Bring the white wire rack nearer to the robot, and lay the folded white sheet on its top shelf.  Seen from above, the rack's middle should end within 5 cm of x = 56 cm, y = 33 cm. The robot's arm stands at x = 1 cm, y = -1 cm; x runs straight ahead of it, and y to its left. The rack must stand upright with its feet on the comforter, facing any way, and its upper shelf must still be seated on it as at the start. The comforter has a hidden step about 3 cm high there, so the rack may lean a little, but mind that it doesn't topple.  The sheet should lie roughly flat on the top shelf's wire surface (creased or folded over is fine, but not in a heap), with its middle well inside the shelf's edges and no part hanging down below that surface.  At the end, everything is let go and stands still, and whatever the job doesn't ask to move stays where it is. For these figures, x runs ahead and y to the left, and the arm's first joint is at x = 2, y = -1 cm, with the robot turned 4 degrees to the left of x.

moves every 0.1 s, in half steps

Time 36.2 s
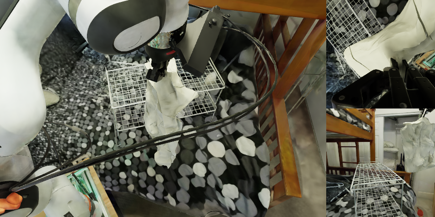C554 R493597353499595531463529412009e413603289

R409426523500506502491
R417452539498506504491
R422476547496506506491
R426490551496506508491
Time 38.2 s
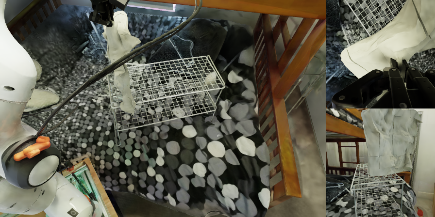C554 R454593400496595532463528411009e413604302

R457494541498510498491
R463494531496510498491
R467492525496510496491
R473490519496510496491
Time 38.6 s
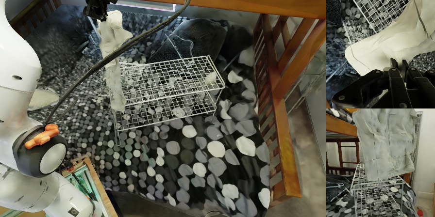C554 R448594409496595531463528411009e414604306

R477490515498510496491
R480490509498508496491
R484490503498508496491
R486488498498510496491
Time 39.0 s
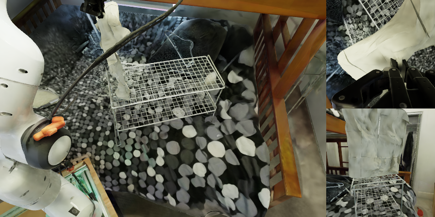C554 R445594414496595532463528411009e415605310

R488488496498510496491
R488488494498510496491
R488488494498510496491
R488488494496510496491
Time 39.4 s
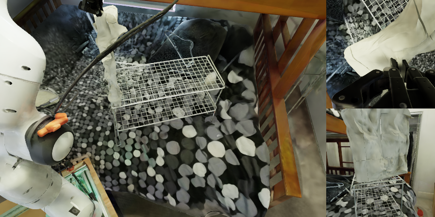C554 R444594416496595532463528412009e416606311

R490488490496508496491
R495490484496508498491
R497490478496508498491
R497490472496510498491
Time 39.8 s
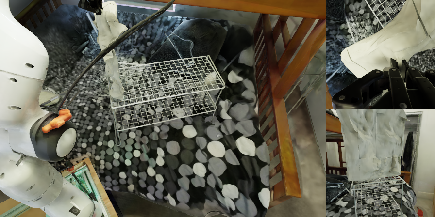C554 R443594419496595532463529412009e417606313

R497490470496510498491
R495490468496510498491
R495492470496508496491
R495494474496504498491
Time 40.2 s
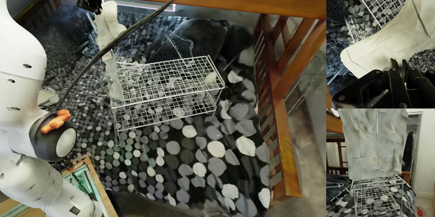C554 R443593417498595532460528413009e416606313

R497496482
R500500490
R504502496
R504504502
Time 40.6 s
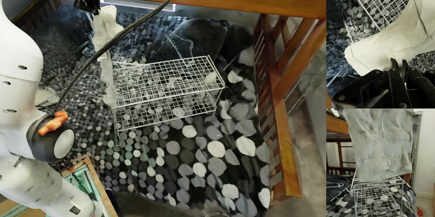C554 R442592414499595531460528413009e416606312

R502504502
R500504504
R500504504
R500504504
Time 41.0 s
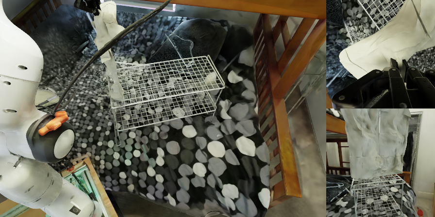C554 R442592414499595530460527413009e416606312

R500504504
hold
hold
hold
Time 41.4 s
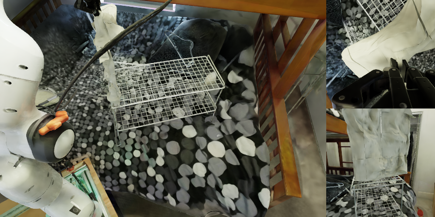C554 R442593414498595530460527413009e416606312

hold
hold
hold
hold
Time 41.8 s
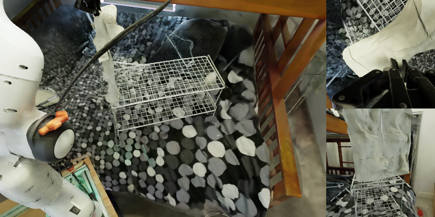C554 R442593414498595530460527412009e416606312

hold
hold
hold
hold
